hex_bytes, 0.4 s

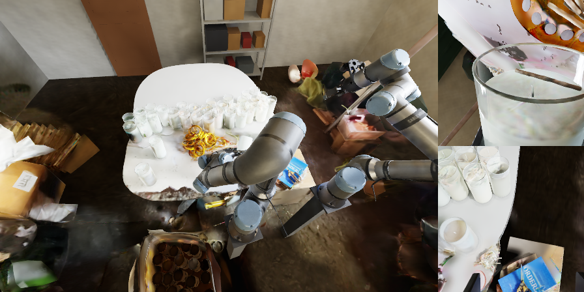R 585 590 786, -17 87 46, 95 2 32, 88. L 148 911 675, 75 37 54, -65 49 58, 80. Camera 1023, 0 79 61, 100 0 0

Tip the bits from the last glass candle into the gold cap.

8008008008008008000008107E07D081D76085F8C7
